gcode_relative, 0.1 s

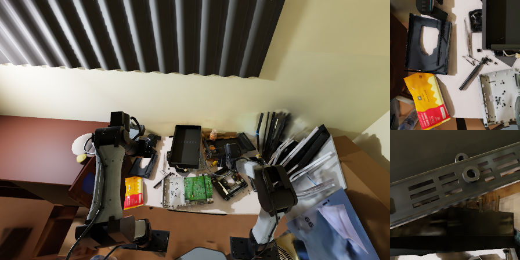R 424 -156 25, 56 -3 -83, -3 -100 1, 97. L 275 289 291, 44 -2 -90, 1 -100 3, 98. Camera -103 31 853, 68 3 -73, 7 -100 2

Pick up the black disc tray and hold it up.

T1 G91 G1 X0.0 Y0.0 Z0.0 A0.0 B0.0 C0.0 S98.2
